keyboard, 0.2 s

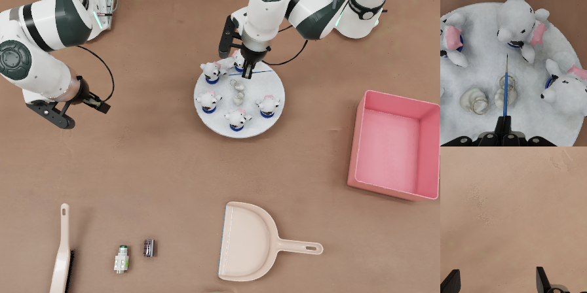R -387 828 440, 0 97 26, -84 -14 52, 78. L 62 877 559, -12 99 4, 23 -1 97, 3. Camera 1047, -2 94 34, 100 2 0

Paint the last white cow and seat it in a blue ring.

L> d2 r11 w35 q15 x3
